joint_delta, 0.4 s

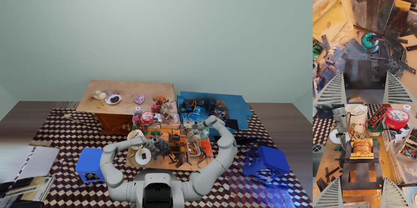R joints 63 -56 -155 -63 66 21 66, 531 -321 282, 5 57 -82, 99 -10 -1, 99. L joints -9 39 95 -94 -56 40 -8, 482 -22 41, 18 -45 -88, -93 -38 1, 97. Camera -69 18 1460, 65 -2 -76, -1 -100 2

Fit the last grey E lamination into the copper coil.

R500500500500500500500497 L398484498483513548390498
